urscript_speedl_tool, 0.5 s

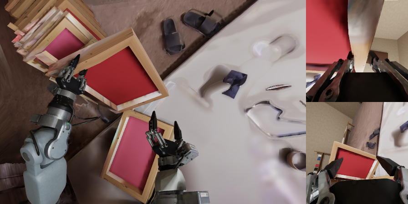R -121 488 51, -14 35 92, 47 84 -25, 98. L -394 417 248, 13 24 96, -6 -97 25, 32. Camera 951, -31 93 19, 95 31 0

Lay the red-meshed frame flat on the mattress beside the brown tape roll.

speedl(in_tool([0.019, -0.105, 0.040, 0.06, 0.08, 0.37]), a=5) # right
rq_move(22) # right
speedl(in_tool([-0.101, -0.006, 0.006, 0.00, -0.07, 0.02]), a=5) # left
rq_move(255) # left
